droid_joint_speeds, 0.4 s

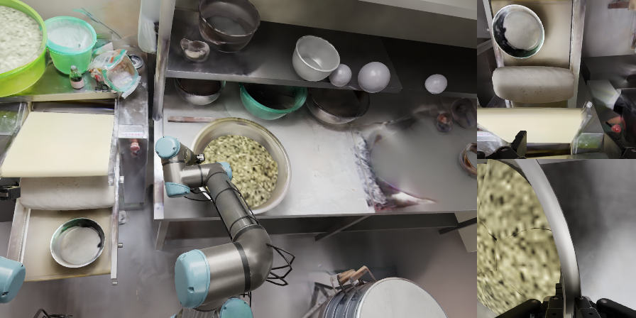R joints 97 -74 107 -134 -117 1, 583 -220 151, 24 -43 -87, -1 90 -44, 10. L joints 72 -125 112 -103 -82 -16, 380 357 413, 47 -1 -88, 1 100 0, 87. Camera -1 0 1341, 43 -29 -85, -13 -96 26

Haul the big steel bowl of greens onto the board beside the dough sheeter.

[0.02, 0.03, 0.00, -0.01, -0.04, 0.01, 1.00, 0.00, 0.00, 0.00, 0.00, 0.00, 0.00, 0.00]
